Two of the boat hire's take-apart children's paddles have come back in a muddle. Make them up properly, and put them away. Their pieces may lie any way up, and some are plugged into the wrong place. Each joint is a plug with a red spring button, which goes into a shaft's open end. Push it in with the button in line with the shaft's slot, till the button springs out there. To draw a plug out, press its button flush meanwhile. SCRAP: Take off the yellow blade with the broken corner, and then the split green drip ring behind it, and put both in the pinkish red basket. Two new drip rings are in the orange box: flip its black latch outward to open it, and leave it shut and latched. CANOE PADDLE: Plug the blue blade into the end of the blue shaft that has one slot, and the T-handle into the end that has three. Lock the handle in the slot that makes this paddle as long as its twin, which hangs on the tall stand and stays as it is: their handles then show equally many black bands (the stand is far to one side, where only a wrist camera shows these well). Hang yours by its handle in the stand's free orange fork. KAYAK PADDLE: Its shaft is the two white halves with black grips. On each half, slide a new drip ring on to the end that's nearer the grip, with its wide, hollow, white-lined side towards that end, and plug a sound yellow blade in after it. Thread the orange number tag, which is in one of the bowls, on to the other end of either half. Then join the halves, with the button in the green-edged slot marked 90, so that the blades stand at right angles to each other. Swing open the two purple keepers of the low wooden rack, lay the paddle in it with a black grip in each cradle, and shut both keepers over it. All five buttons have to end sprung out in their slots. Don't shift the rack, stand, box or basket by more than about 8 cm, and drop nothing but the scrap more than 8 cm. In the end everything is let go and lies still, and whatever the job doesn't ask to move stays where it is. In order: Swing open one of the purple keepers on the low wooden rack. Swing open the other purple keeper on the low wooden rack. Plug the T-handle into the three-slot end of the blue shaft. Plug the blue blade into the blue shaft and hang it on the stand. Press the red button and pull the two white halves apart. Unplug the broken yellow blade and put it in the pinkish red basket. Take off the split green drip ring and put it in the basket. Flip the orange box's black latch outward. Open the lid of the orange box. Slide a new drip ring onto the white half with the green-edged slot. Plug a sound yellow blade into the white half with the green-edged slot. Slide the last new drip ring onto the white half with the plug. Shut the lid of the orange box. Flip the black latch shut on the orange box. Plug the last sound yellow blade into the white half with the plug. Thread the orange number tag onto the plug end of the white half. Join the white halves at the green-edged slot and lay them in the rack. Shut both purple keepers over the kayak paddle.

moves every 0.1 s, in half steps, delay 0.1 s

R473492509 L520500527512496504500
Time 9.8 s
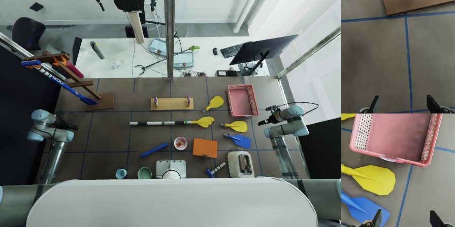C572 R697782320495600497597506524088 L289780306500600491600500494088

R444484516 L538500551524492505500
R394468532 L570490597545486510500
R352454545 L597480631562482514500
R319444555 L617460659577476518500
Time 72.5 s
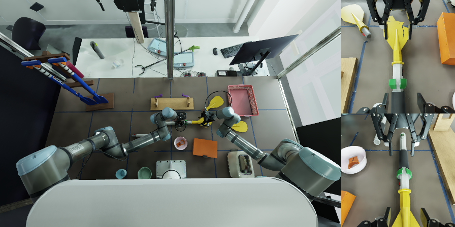C572 R564801331445583499499501600059 L531800330545589501502500400057

L550504506
L528502504
L513502501
L507500501
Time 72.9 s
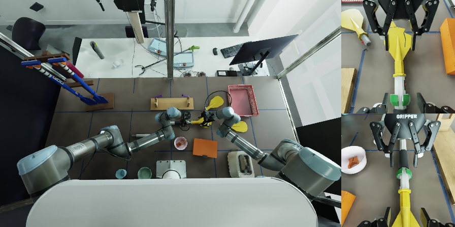C572 R564801331445583499499501600059 L537801330545589501502500400057

hold
hold
hold
hold
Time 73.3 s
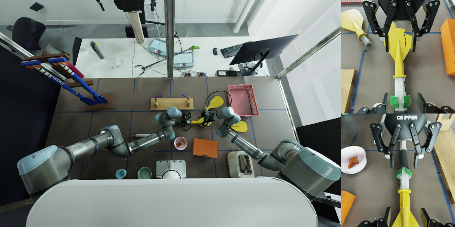C572 R564801331445583499499501600059 L537801330545589501501500400057

hold
R487522501 L511522500
R473542502 L522544502
R461562501 L531564502500498500500
R451572503502498499500 L538576504
R453570502 L536574505
R457564500 L534568503
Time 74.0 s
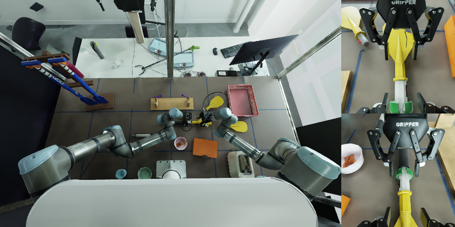C572 R560807331445583499499500600059 L541808331545589501502500400057

R466552501 L528554504
R472540501 L520540502
R480526499500500500460 L513528501498498501460
R487518499500500500460 L509518501498498501460
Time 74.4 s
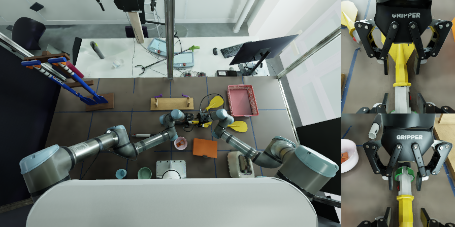C572 R556814331445584499498500600059 L544815331545589501502500400057

R491508499500500500460 L504508500498498501460
R496504500
R498500501500500500460 L500498500500500500460
R500498500500500500469 L498496501500500500472
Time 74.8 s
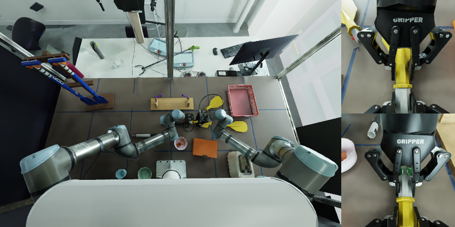C572 R555815331445584499498500600029 L545816331545589501503500400029

R500498500500500500473 L497496499500500500472
R500498500500500500474 L497496499500500500472
R500498500500500500474
hold
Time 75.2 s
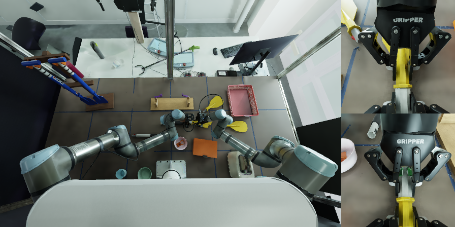C572 R555815331445583499498500600027 L545816331544590501503499400029

hold
hold
hold
R522498502
